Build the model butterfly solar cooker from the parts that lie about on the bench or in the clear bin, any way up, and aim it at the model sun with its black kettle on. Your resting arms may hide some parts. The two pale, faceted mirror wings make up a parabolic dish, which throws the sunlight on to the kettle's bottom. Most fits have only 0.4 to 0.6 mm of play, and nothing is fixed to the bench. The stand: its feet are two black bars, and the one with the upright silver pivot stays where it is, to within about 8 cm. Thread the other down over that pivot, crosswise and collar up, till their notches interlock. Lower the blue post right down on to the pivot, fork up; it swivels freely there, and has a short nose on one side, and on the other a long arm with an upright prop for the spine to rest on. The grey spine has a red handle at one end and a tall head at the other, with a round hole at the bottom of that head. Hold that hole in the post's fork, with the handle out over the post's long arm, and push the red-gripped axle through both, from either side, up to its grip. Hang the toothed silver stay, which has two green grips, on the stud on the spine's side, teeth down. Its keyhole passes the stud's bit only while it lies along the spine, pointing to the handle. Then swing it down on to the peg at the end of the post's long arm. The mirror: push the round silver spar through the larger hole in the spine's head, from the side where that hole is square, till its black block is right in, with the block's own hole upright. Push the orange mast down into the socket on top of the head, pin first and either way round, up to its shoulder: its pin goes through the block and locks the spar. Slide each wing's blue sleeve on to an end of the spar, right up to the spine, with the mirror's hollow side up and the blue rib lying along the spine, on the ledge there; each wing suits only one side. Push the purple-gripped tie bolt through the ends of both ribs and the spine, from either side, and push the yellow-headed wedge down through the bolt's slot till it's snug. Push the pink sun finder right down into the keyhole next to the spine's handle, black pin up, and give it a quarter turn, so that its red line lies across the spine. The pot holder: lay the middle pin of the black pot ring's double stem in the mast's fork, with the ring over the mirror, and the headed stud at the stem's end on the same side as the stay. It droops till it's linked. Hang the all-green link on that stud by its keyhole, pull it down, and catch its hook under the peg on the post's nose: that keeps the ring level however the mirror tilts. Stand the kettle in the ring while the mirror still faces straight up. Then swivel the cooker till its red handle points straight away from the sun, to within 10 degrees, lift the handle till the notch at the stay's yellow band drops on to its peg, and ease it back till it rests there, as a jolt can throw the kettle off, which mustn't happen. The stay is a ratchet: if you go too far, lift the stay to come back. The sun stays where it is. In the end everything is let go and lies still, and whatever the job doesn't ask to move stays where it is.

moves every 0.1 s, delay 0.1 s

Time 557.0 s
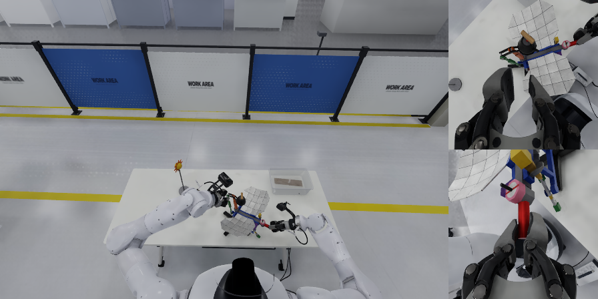C545 R565782376418556513554569548017e634742291 L507725388554567551566504425021e405712331

R495486503497500495490
R495486503497499494490
R494485504497499494490
R494486503497499494490e501488514
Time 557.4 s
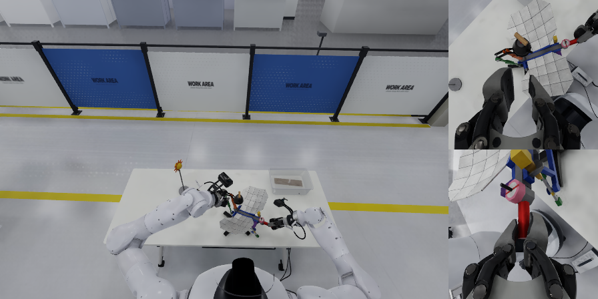C545 R563777377423563509560567544017e633740295 L507725388554567551566504425021e405712331

R494486503497499494490e501486515
R494486503497499494490
R493486504497500494490
R493487504497500495490
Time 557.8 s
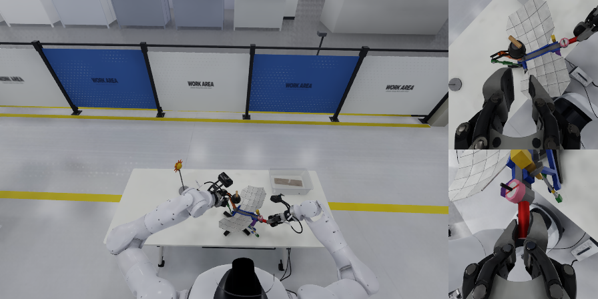C545 R561772378428570506565564541017e633736301 L507725388554567551566504425021e405712331

R493488504497499495490e499485516
R493488504497499495490e499482516
R495490503498499495490
R496492503498500496490
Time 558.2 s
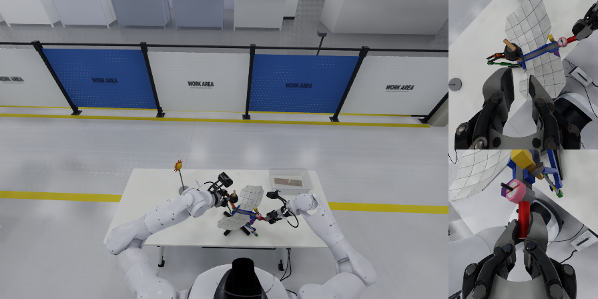C545 R559768380434575502570561538017e632732307 L507725388554567551566504425021e405712331

R497494502
R498496502e503486505
R499498501e504487503
hold
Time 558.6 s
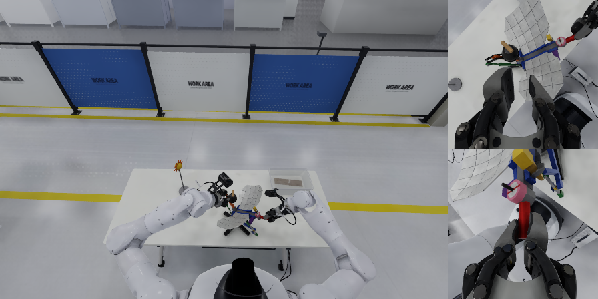C545 R557766381435576501571560537017e631729310 L507725388554567551566504425021e405712331

hold
hold
hold
R502501499
R502502499
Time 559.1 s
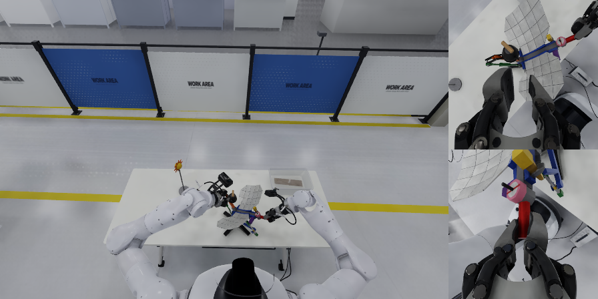C545 R557766381436576501571560537017e632728310 L507725388554567551566504425021e405712331

R502503498501500501490
R503504498e506492495
R503504498501500502490e506490495
R502503498
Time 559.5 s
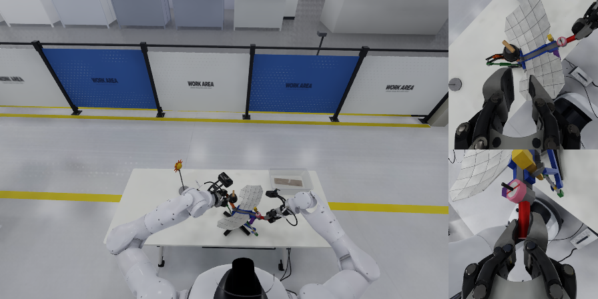C545 R558767380434575502570561537017e633727308 L507725388554567551566504425021e405712331

R502503498501500501490
R502503498
R502503498501500502490
R502503499
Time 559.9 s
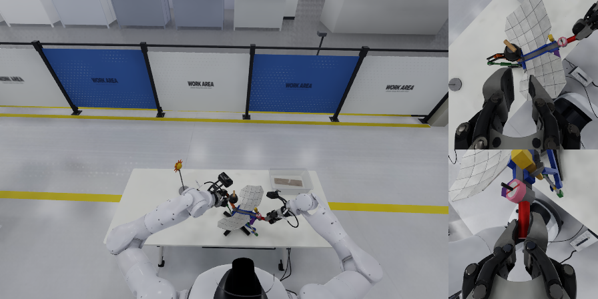C545 R559768380433574503569561538017e634725307 L507725388554567551566504425021e405712331

R502502499501500502490e504494496
R501502499e504493496
R501503498501500501490
R501503498501500501490
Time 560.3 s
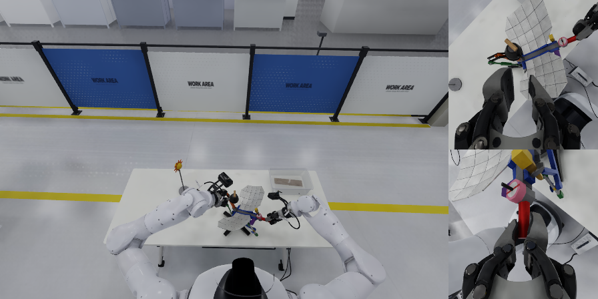C545 R560769379431572504568562539017e636724305 L507725388554567551566504425021e405712331

R502503498501500502490
R501502499
R501501499
hold
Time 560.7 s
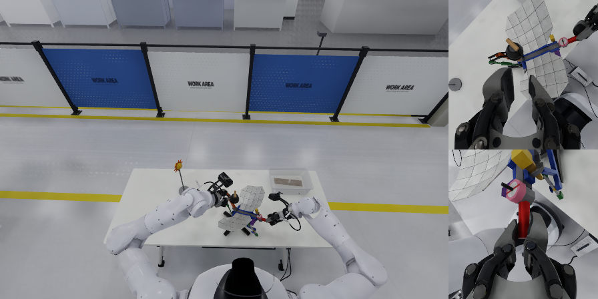C545 R560770379430571505567563540017e636724304 L507725388554567551566504425021e405712331

hold
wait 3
R500500499500500500514
R500500499500500500511
R500500500500500500508
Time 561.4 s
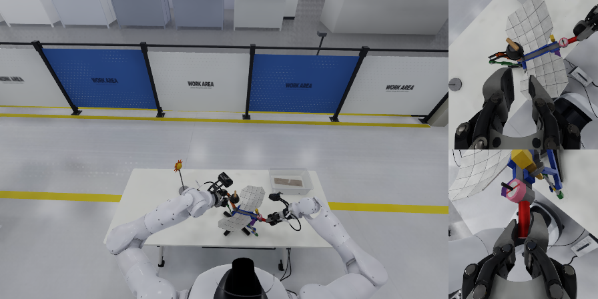C545 R560770379430571505567563540023e636724304 L507725388554567551566504425021e405712331

hold
hold
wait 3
R506493500
R514486500
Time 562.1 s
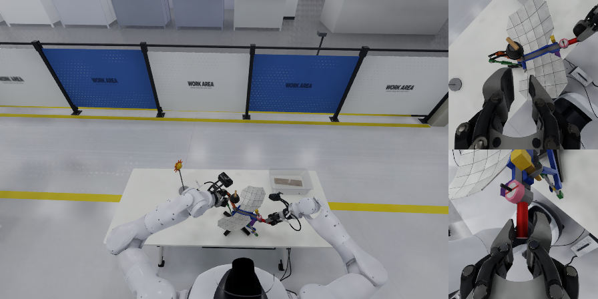C545 R561770378430571504567563540027e637724303 L507725388554567551566504425021e405712331

R517483501
R515485501
R506473509504506496500
R500459518506512492500
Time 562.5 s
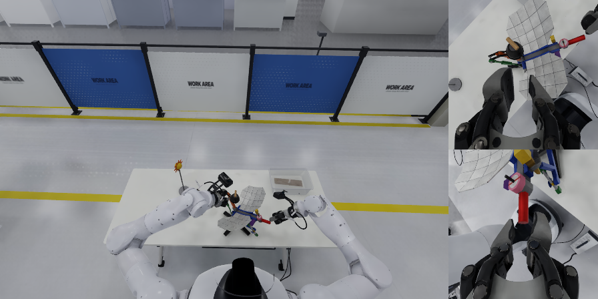C545 R566764379431572506568562539027e638721302 L507725388554567551566504425021e405712331

R491449510508513489500
R488450501507514487500
R490456492505512487500
R494461489503510488500
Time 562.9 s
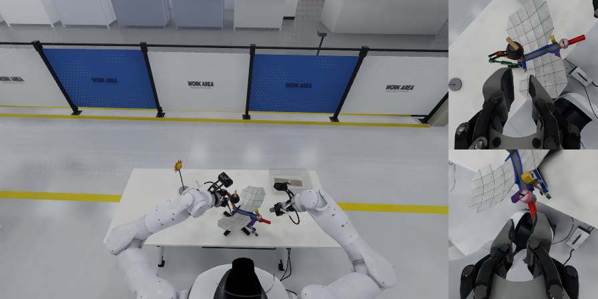C545 R564746382447581524584547526027e639715303 L507725388554567551566504425021e405712331

R500473492502507491500
R502484496502504493500e500481503
R503495498500502496500e501486500
R502499499
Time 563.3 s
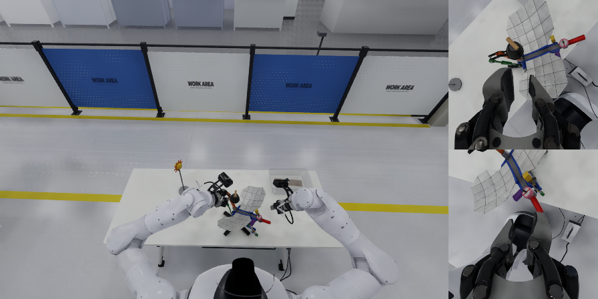C545 R564736379460586531591536519027e638709306 L507725388554567551566504425021e405712331

hold
hold
hold
hold
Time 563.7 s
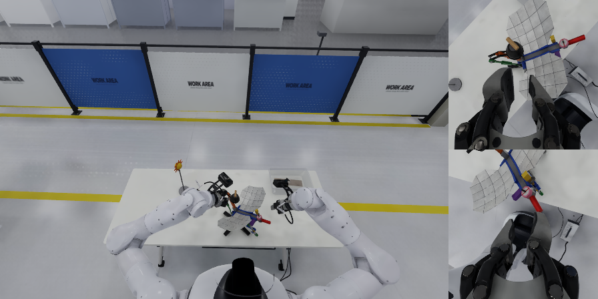C545 R564736379460587530592535519027e638708306 L507725388554567551566504425021e405712331

hold
hold
hold
hold
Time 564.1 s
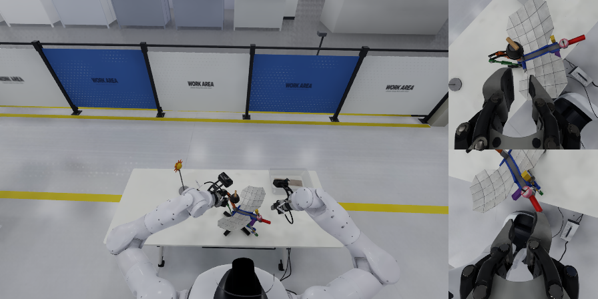C545 R564736379460587530592535519027e638708306 L507725388554567551566504425021e405712331

hold
hold
hold
hold
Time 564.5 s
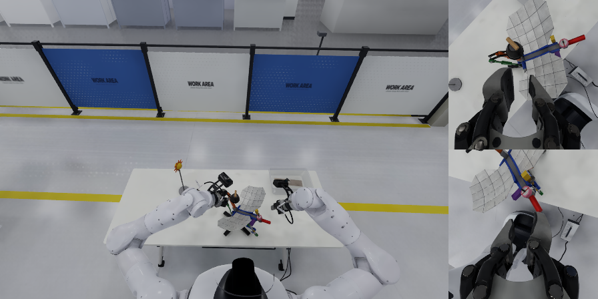C545 R564736379460587530592535519027e638708306 L507725388554567551566504425021e405712331

hold
hold
hold
hold
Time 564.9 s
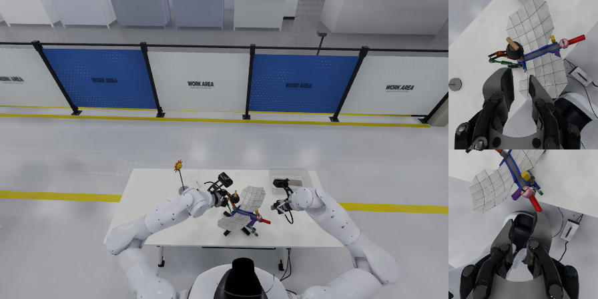C545 R564736379460587530592535519027e638708306 L507725388554567551566504425021e405712331

done
